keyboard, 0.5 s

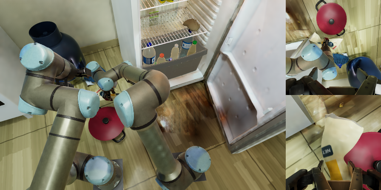R -241 1001 620, 20 98 -5, -20 0 -98, 57. L -311 584 470, -5 88 48, -99 0 -11, 87. Camera 1187, -2 85 53, 100 2 0

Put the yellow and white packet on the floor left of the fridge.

R> a35 f121 w111 q19 l1 x38
